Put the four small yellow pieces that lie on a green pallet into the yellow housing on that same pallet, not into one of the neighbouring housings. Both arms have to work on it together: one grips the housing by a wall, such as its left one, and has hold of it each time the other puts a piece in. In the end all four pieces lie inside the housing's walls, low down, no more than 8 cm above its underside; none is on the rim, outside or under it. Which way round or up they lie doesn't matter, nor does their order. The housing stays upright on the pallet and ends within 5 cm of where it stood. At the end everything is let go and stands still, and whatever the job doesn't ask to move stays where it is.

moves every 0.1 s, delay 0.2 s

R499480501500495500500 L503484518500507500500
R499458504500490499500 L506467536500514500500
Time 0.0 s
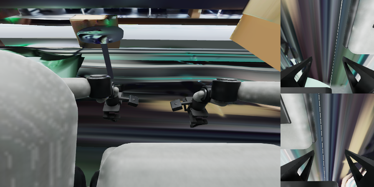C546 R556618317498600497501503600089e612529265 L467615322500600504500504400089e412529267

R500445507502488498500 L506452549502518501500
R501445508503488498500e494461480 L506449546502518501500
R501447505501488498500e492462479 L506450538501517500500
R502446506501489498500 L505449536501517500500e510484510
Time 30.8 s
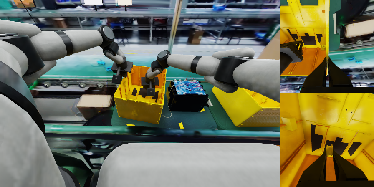C546 R513621376501599513400501500017e562537309 L478594378507596529403500522003e437520297

R501508500
R501507500
R501507500
R501507500
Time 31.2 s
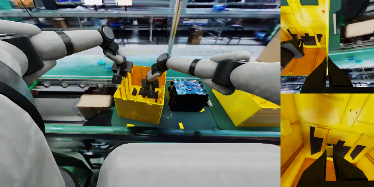C546 R514625375501599513400501500017e562539309 L478594378507596529403500522003e437520297

R501507499
R501507499
R501504500500501500515
R501502500500501500515
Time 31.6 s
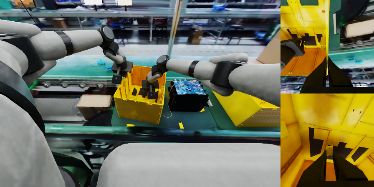C546 R514627375501599513400501500017e561540309 L478594378507596529403500522003e437520297

R501501500500500500511
hold
hold
hold
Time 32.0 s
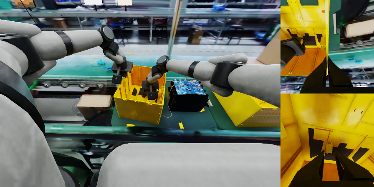C546 R514628375501599513400501500030e561540309 L478594378507596529403500522003e437520297

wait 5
R498486500
R498471500
R497454499500500499506
R497443499501500499506
R502441492
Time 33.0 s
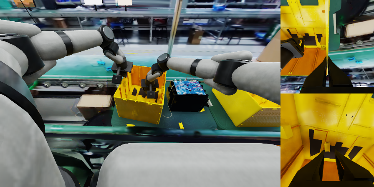C546 R512622374499599511400499501031e564537309 L478594378507596529403500522003e437520297

R509445486
R519449480500501498500
R524450478499501498500
R531457473498500498500
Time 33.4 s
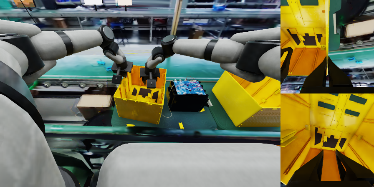C546 R511599368498599511400498499035e571524306 L478594378507596529403500522003e437520297

R535463469498500498500
R536479471498500498500
R534490476498500498500
R531496476
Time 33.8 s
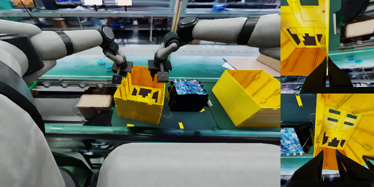C546 R521583357498600508400498499035e583511297 L478594378507596529403500522003e437520297

R520499483
R519504483498500500500
R520506480498499500500
R526510474498498500500
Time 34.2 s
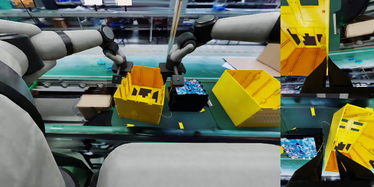C546 R532582348500600505400500499035e591507289 L478594378507596529403500522003e437520297

R520508484
R515513486499500500500
R513522483498499500500
R516528478
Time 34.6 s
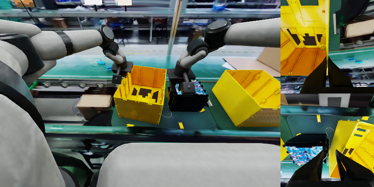C546 R540585340500600503400500498035e597506283 L478594378507596529403500522003e437520297

R513520486
R509520489
R508525489500500500500
R510533482
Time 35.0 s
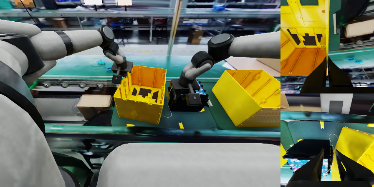C546 R545593334500600501400500497035e600507280 L478594378507596529403500522003e437520297

R509525487
R507522490
R507527490
R508532486
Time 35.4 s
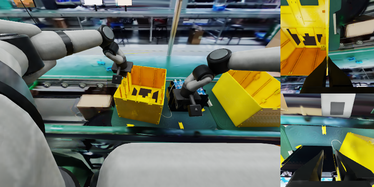C546 R548604329500600500400500497035e603511279 L478594378507596529403500522003e437520297

R506525487
R504519491
R503518494
R504518494e505513500
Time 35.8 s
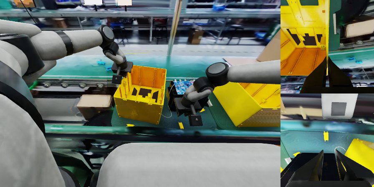C546 R551614324500600500400500497035e605515278 L478594378507596529403500522003e437520297

R504517492
R503513494
R502509497
R501507497
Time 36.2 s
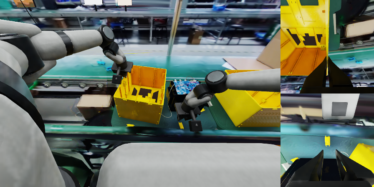C546 R552620322500600500400500497035e606518278 L478594378507596529403500522003e437520297

R502507497
R501507496
R501506498
R501506498
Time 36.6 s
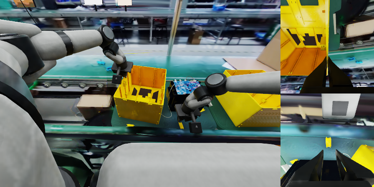C546 R553622322500600501400500497035e606519278 L478594378507596529403500522003e437520297

R501506498
R501505498
R501503499
R501502500
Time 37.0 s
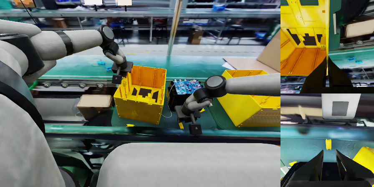C546 R553624321500600501400500497035e606520278 L478594378507596529403500522003e437520297

R501502500
R501502500
hold
hold
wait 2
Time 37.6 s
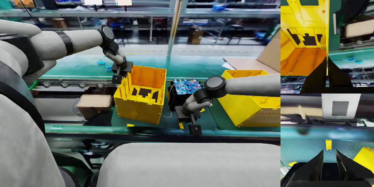C546 R553624321500600501400500497035e606521278 L478594378507596529403500522003e437520297

R501505500499500499500
R501509499
R502509499
R501508499
R501506501
R500506501
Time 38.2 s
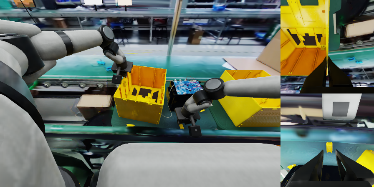C546 R554627320500600500400500497035e606522279 L478594378507596529403500522003e437520297

R500505501500499500500
R500505501
R500505500
R500504500
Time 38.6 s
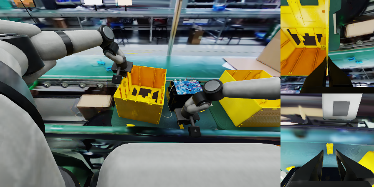C546 R554629320500600500400500496035e606523279 L478594378507596529403500522003e437520297

R500503500
R500502501500500500476
R500501501500500500476
R500501501500500499486
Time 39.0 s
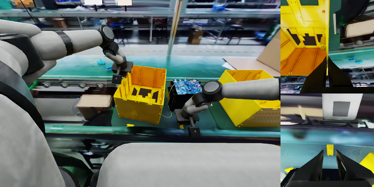C546 R554630320500600500400500496030e606524279 L478594378507596529403500522003e437520297

R500501501500500499494
R500501501500500500494
R499501501500500500494
R500501501500500499504
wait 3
R497488503
R496476505
R491460512
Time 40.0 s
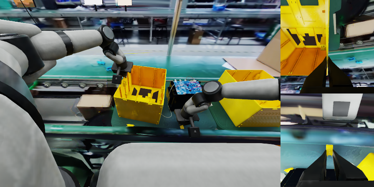C546 R554630320500600499400500496017e606523279 L478594378507596529403500522003e437520297

R487448519
R484444522
R482445520
R481447522502499500500
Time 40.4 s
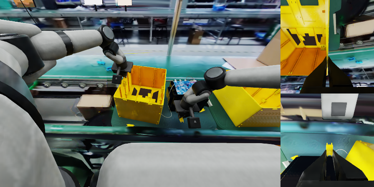C546 R550615325500600499400500498017e605517279 L478594378507596529403500522003e437520297

R482448525503500499500
R479452526503500499500
R473454528504500499500
R472469525503500499500
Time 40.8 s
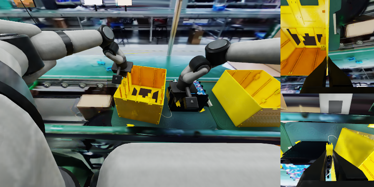C546 R542594334500600501400500498017e600510281 L478594378507596529403500522003e437520297

R472483522503500499500
R472490521
R483495511
R481501512502500500500
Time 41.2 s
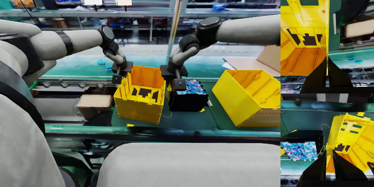C546 R531582345500600506400500499017e594507287 L478594378507596529403500522003e437520297

R478509517
R472513521502500499500
R481507513
R485513510
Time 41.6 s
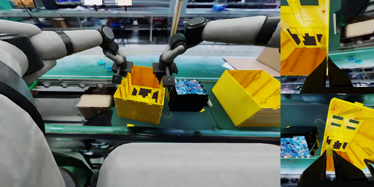C546 R523583352500600508400500500017e588510294 L478594378507596529403500522003e437520297

R487521515502501499500
R483529517
R485519509
R486520508500500501500
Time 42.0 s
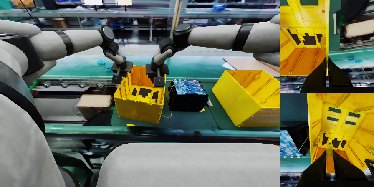C546 R517590358502599511400502501017e582515300 L478594378507596529403500522003e437520297

R487526511
R485531512502500501500
R487524504
R491524502
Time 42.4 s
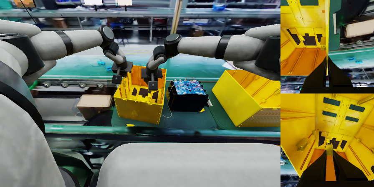C546 R512599363502599513400501501017e576523304 L478594378507596529403500522003e437520297

R494530504
R494534504
R494526499
R496520498
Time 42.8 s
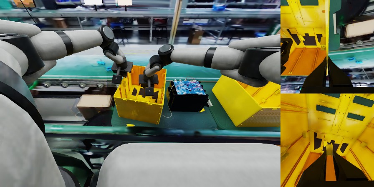C546 R510610365501599513400501501017e572529306 L478594378507596529403500522003e437520297

R499520498
R500519499
R500518497
R499513498
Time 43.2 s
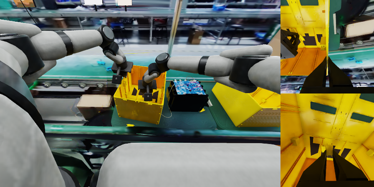C546 R509619365501599513400501500017e570535307 L478594378507596529403500522003e437520297

R499509499
R500508499
R500508499
R500506500
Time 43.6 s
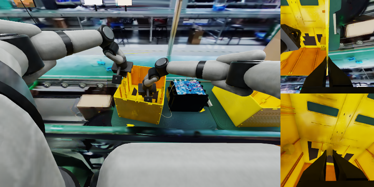C546 R509624364501599513400501500017e570538307 L478594378507596529403500522003e437520297

R499506499
R499506499
R500506499
R500504500
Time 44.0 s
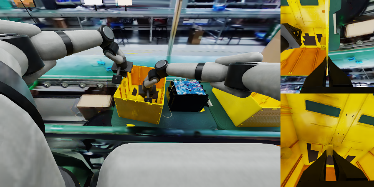C546 R509626364501599513400501500017e569539307 L478594378507596529403500522003e437520297

R500502500500500500515
R499501500500500500515
R499500500500500500511
hold
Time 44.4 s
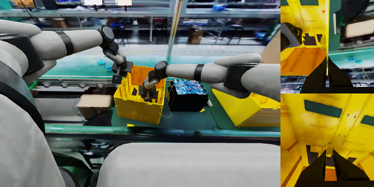C546 R509628364501599513400501500024e569540307 L478594378507596529403500522003e437520297

hold
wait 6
R500486501
R500471501
R502454501500501501500
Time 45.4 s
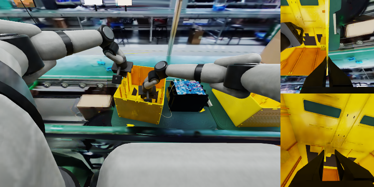C546 R509627363500599512400500500030e570539307 L478594378507596529403500522003e437520297

R503443504501502502500
R510441501501505503471
R515443496501507504471
R524447491502510506484
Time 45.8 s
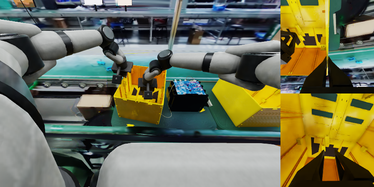C546 R508610363497599511400497503023e574530305 L478594378507596529403500522003e437520297

R529449489503512508500
R536456485504513509500
R540463482504514510500
R540477481503513509500
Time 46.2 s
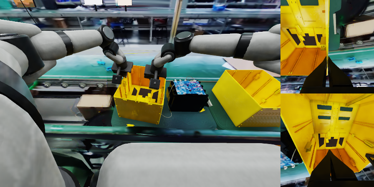C546 R516589358489598515402487517000e588517296 L478594378507596529403500522003e437520297

R538486484504512508500
R532492485503510508500
R530497485503510508500
R532499485505511507500
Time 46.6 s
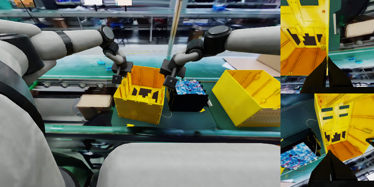C546 R531581351480596522409474532000e601509280 L478594378507596529403500522003e437520297

R531502484505510506500
R532503486505510506500
R532503486506510507500
R532506484505510506500
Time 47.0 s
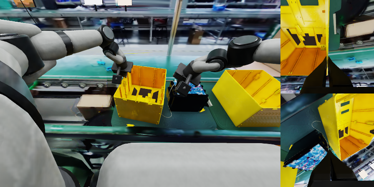C546 R542582345474592530418463543000e608505265 L478594378507596529403500522003e437520297

R532507485505510506500
R531508486506509506500
R532509485506509506500
R520506490504506503500
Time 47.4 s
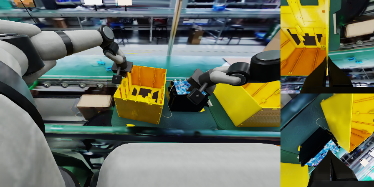C546 R555584340471586541428452551000e611504252 L478594378507596529403500522003e437520297

R519508491504506503500
R521510491506506504500
R531517485505509505500
R520510491503506503500
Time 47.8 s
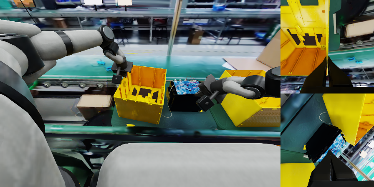C546 R565587336471581550436444553000e611503243 L478594378507596529403500522003e437520297

R521512496504506502500
R524516498506507503500
R531525494505508503500
R520516495503505502500
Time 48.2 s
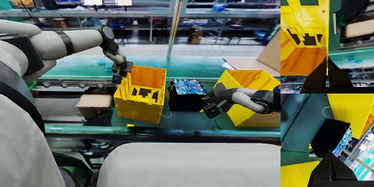C546 R573593333472576558445438555000e611504239 L478594378507596529403500522003e437520297

R516516500503504502500
R518522504504505502500
R524530504504506502500
R511520500502503502500
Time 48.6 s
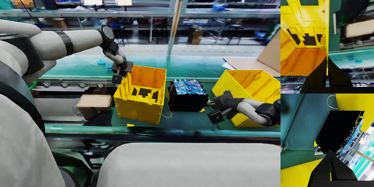C546 R583600332475572565452433556000e612506241 L478594378507596529403500522003e437520297

R509520504501502502500
R511524509501502502500
R514527511501502501500
R505518505
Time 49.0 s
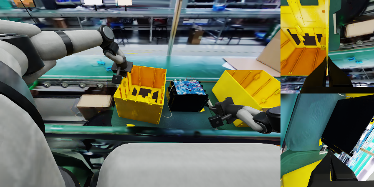C546 R590609334477569568456430556000e614510247 L478594378507596529403500522003e437520297

R502512507
R502511510
R503511511
R500512506
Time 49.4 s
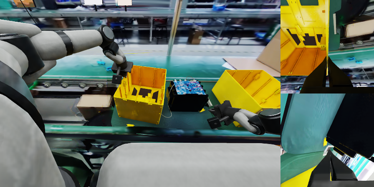C546 R594617337478569569456430557000e615515254 L478594378507596529403500522003e437520297

R501509505
R500504504
R499503504e503507499
R499503504e504508499
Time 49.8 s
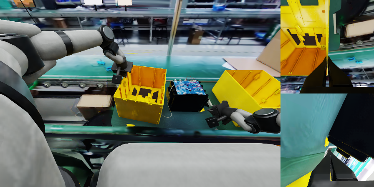C546 R595621339478569569456430557000e615519257 L478594378507596529403500522003e437520297

R498507498
R500511494
R500507500
R500506502
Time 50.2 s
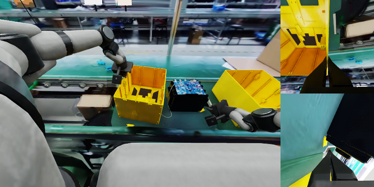C546 R595621341478568570457428555000e616521258 L478594378507596529403500522003e437520297

R498504502
R498502500
hold
hold
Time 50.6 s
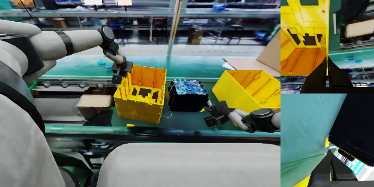C546 R596623342478568570457429556000e616522259 L478594378507596529403500522003e437520297

hold
R499502501
R499503503
R499504504
R498504502
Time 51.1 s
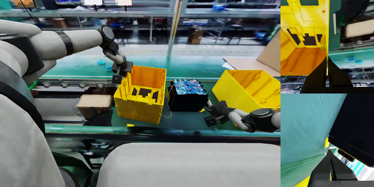C546 R595623342478568570457429556000e616522259 L478594378507596529403500522003e437520297

R499504502
R499505503
R499505504
R498504504
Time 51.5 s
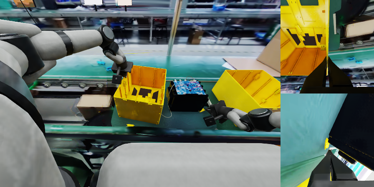C546 R595624343477568570457429556000e616523260 L478594378507596529403500522003e437520297

R499505503
R500504503e503507498
R499504503e503508498
R498506498
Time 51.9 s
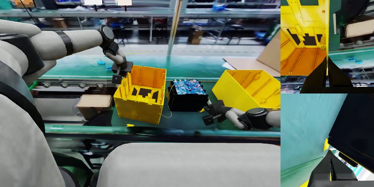C546 R595625345478568570457429555000e616525261 L478594378507596529403500522003e437520297

R498508495
R498505498
R498504499
R498504499
